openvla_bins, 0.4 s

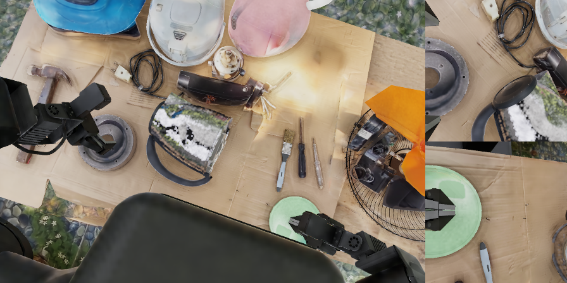R 217 212 876, -48 -5 88, 41 -89 17, 1. L -273 -41 863, 34 -3 94, 50 85 -15, 107. Camera 942, 0 -18 -98

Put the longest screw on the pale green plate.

129 129 133 129 129 128 0 128 128 128 128 128 128 255
